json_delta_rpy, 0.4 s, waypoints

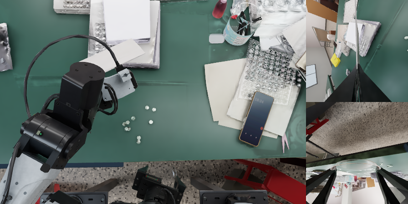R 92 -23 45, 50 -18 -85, 33 94 0, 92. L 344 134 247, 74 -2 -68, -65 -32 -69, 1. Camera 144 2 797, 23 0 -97, -1 -100 0

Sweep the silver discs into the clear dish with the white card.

{"right": {"position": {"x": -25.6, "y": 55.0, "z": -0.9}, "rotation": {"roll": 0.2, "pitch": 0.1, "yaw": 13.7}, "grip": 0.89}, "left": {"position": {"x": -22.8, "y": 19.4, "z": 12.1}, "rotation": {"roll": -5.5, "pitch": 9.7, "yaw": 6.5}, "grip": 0.00}}
